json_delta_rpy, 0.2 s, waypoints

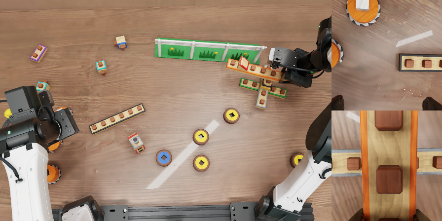R 400 -336 113, 13 24 -96, 95 -31 5, 31. L 240 314 164, 37 2 -93, 40 -91 14, 58. Camera 20 38 903, 33 -1 -94, -2 -100 0

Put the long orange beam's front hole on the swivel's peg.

{"right": {"position": {"x": 4.1, "y": 13.6, "z": 0.4}, "rotation": {"roll": 0.0, "pitch": -0.1, "yaw": -0.1}, "grip": 0.00}, "left": {"position": {"x": 0.0, "y": -0.1, "z": 0.0}, "rotation": {"roll": -0.1, "pitch": 0.0, "yaw": -0.1}}}
